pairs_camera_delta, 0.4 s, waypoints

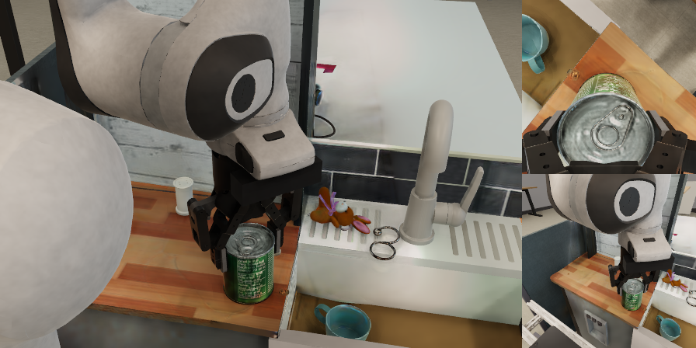R -16 93 674, 0 84 54, -88 26 -41, 62. Camera 639, 0 -84 -54

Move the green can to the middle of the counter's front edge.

position x=-3 y=-9 z=-6 rotation rx=-0.1 ry=+0.0 rz=+0.0 grip=-40
